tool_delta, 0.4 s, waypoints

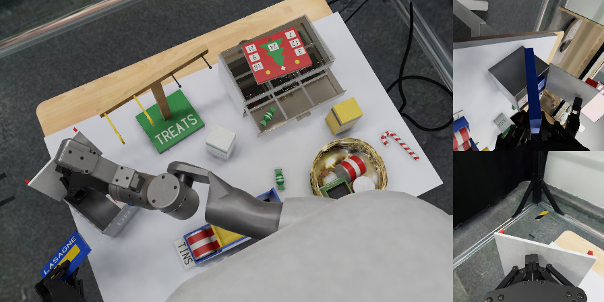R -309 812 192, -88 38 28, 31 1 95, 0. L -284 835 12, -6 63 77, -60 -64 48, 12. Camera 1012, 0 96 27, 100 0 0

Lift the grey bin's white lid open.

R504508513500500498500 L500500500500500500488
